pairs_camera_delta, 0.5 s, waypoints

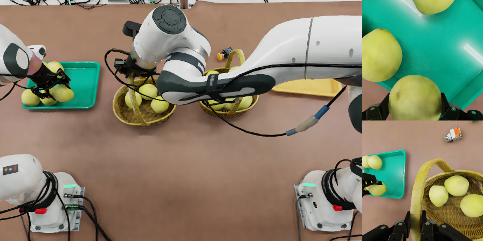R -175 -157 765, -43 14 89, 90 10 42, 20. L -517 -118 965, 16 43 89, 77 -61 16, 73. Camera 938, -1 -35 -94

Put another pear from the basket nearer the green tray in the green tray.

R: position x=+3 y=+4 z=+5 rotation rx=-0.3 ry=+0.6 rz=-0.6 grip=-20 | L: position x=-3 y=-1 z=+8 rotation rx=+0.7 ry=+1.0 rz=+0.9 grip=-40
